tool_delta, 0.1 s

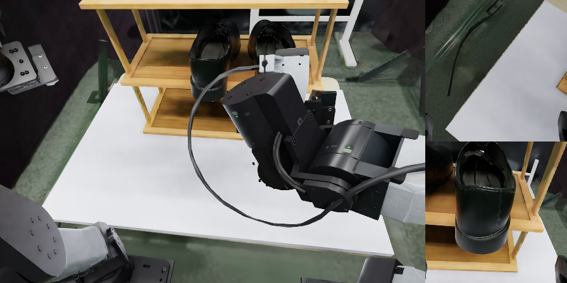R 99 295 332, 19 27 94, 98 -13 -16, 98. L -369 276 368, -30 80 52, 86 0 50, 98. Camera 561, -5 77 63, 100 6 0

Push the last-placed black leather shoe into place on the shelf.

R523497487506504512501 L500500500
